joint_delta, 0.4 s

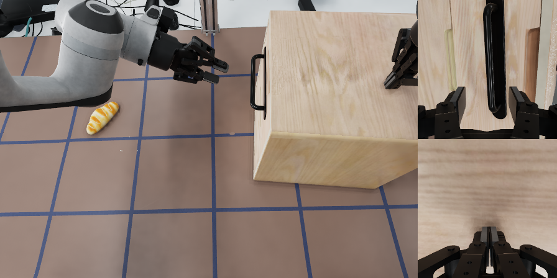R joints -1 -11 -2 -133 -1 122 44, 477 -397 351, 1 0 -100, -100 3 -1, 1. L joints -10 31 -15 -102 -71 122 -11, 568 -52 292, -14 -88 -45, -7 -44 89, 42. Camera 165 -47 791, 42 3 -91, -3 -100 -5

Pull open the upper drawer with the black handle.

R500504497490505514494499 L493525489513465523493501
